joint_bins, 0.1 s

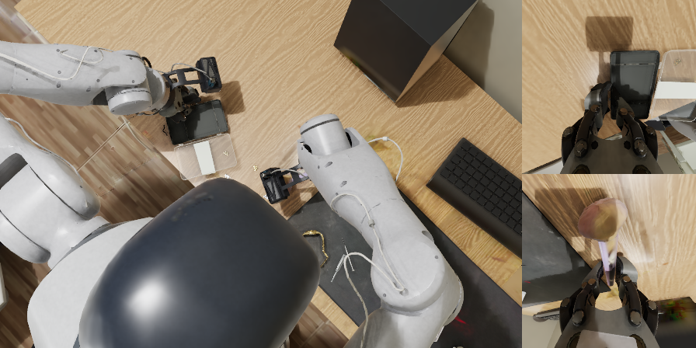R joints 10 -97 -42 -71 -61 -52 10, 382 41 12, 0 1 -100, 43 90 1, 21. L joints 80 -5 -46 -120 24 8 -33, 291 329 26, 32 -18 -93, -51 -86 -1, 1. Camera 143 -32 1275, 12 12 -99, 70 -72 0

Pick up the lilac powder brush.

133 124 120 128 133 133 122 77 133 128 131 117 122 152 134 0
